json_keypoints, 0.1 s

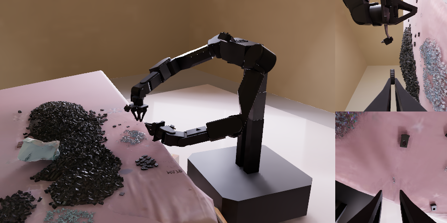R 525 -201 31, 0 3 -100, 47 -88 -3, 26. L 543 28 85, 43 -90 12, 12 -8 -99, 6. Camera 1043 1681 791, -33 -88 -34, -94 35 0
{"right": {"points": [524.9, -204.7, 151.2, 513.6, -180.1, 32.0, 535.6, -221.0, 30.6]}, "left": {"points": [491.9, 135.4, 70.8, 544.5, 26.7, 72.5, 541.5, 28.8, 98.1]}}

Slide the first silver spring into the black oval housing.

{"right": {"points": [527.4, -208.1, 145.1, 515.1, -187.2, 25.3, 538.7, -227.5, 24.9]}, "left": {"points": [496.8, 144.8, 71.8, 548.0, 36.0, 76.4, 546.1, 37.7, 96.2]}}
